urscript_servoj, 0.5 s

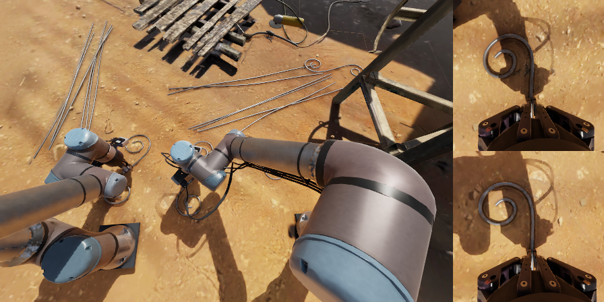R joints 139 -62 107 -135 -90 94, 280 101 9, 1 0 -100, 70 71 0, 7. L joints 69 -86 147 -151 -89 28, 342 434 8, 0 1 -100, 75 67 0, 7. Camera 81 -12 788, 38 -6 -92, -7 -100 3
servoj([2.4204, -1.0882, 1.8697, -2.3601, -1.5678, 1.6416]) # right
rq_move(235) # right
servoj([1.2105, -1.5089, 2.5731, -2.6274, -1.5614, 0.4902]) # left
rq_move(235) # left

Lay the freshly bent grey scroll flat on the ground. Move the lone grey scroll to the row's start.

servoj([2.4251, -1.0870, 1.8716, -2.3593, -1.5717, 1.6463]) # right
rq_move(185) # right
servoj([1.2093, -1.5089, 2.5732, -2.6274, -1.5614, 0.4887]) # left
rq_move(92) # left
